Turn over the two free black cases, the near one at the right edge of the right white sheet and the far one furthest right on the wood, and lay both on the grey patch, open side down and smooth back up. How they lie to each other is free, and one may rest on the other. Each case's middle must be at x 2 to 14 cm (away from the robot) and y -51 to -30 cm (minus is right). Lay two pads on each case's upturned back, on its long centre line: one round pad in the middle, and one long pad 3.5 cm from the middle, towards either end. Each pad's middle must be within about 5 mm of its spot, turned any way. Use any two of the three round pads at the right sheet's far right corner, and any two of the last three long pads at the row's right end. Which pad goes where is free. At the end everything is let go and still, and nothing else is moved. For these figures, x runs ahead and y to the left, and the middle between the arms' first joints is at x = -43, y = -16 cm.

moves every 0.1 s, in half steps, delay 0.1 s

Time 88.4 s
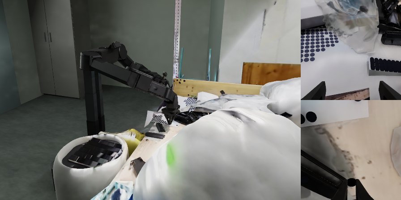C520 R528689648497600492581498442009e468599638 L535668761566550444435500424059e469641857

R451492471499482503500
R438490459498480505500
R459486464499488503500
R462482467496488501500
R458484467496482501500
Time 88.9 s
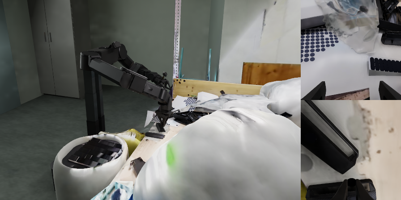C520 R517689640494599489588500452009e460597629 L535668761566550444435500424059e469641857

R450486463497484503500e452492458
R458486460496490501500e456496461
R479488489504494499500
R484502497504494499500
R490508495
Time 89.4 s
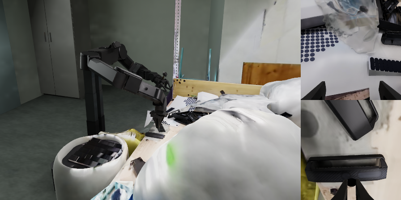C520 R509688632494598484592500461009e454596623 L535668761566550444435500424059e469641857

R486510490502498499500
R485510488
R488506492
R490506491503498501500
R490506489
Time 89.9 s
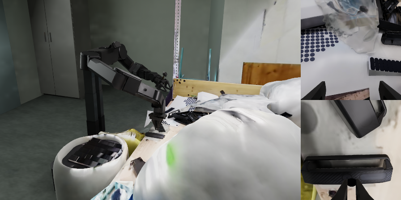C520 R507691630494599484593500464009e453597623 L535668761566550444435500424059e469641857

R491506486
R493504486
R493500488
R496498489
R496498489
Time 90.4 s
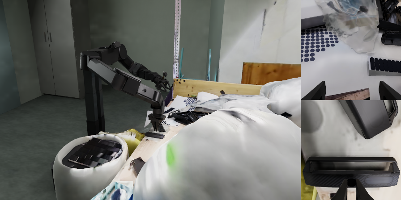C520 R505692630494599485594501465009e452598622 L535668761566550444435500424059e469641857

R496498489
R496498489
R497498491
R497498491
R500496494
R501496497
R504498499
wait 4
R499504498
R497510497
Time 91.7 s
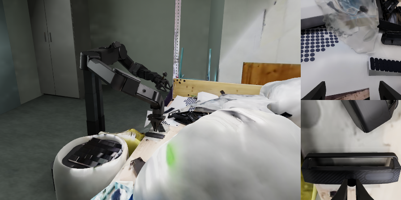C520 R505692628494599485593500464009e452598622 L535668761566550444435500424059e469641857

R496512495
R496510495
R500502496
hold
hold
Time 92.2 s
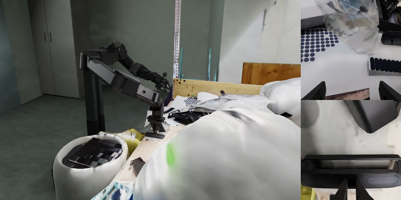C520 R505694628494599485593500464009e452599622 L535668761566550444435500424059e469641857

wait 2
R500500500499500498540
R500500500499500498540
R498500501500500500532
R497500503501500502512
R498500505
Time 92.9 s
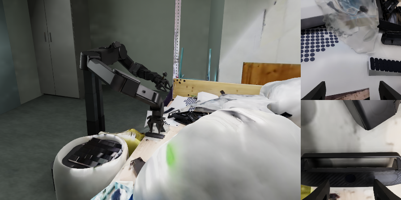C520 R505694627494599484593500464050e451599622 L535668761566550444435500424059e469641857

hold
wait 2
R501498504
R503496501
R513470512
R525444523501502497500
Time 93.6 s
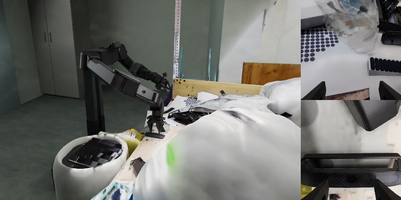C520 R504694627494599485593500464051e451599622 L535668761566550444435500424059e469641857

R532452546500502496500
R532472569502502495500
R521496599506498498500
R513500581506496498500
R508502578506498500500e512518510
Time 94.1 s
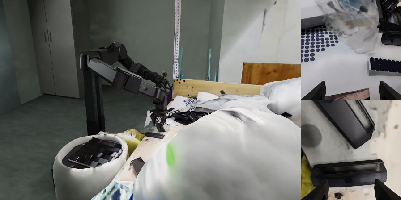C520 R510687637495599487590499457051e454596624 L535668761566550444435500424059e469641857

R506502581504502500500
R511504600508500499500
R510502584506496500500
R509500578506496500500
R508502578506502500500
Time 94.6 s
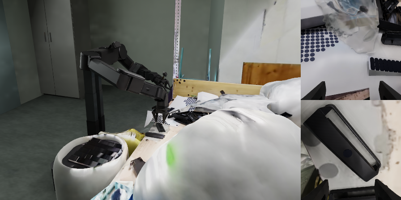C520 R513687652495599490588500452051e458599627 L535668761566550444435500424059e469641857

R509502595506500500500
R504500581504496500500
R506500579506498498500
R506500581506502498500
R506502596506500500500
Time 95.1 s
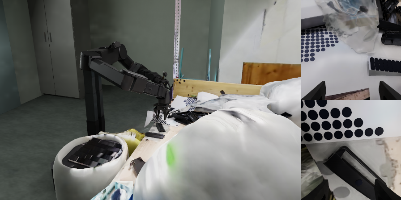C520 R516687666496600493584499446051e462601631 L535668761566550444435500424059e469641857

R503500582506496500500
R503498578506498500500
R507498576504504500500
R507500595506500500500
R504500581506496500500
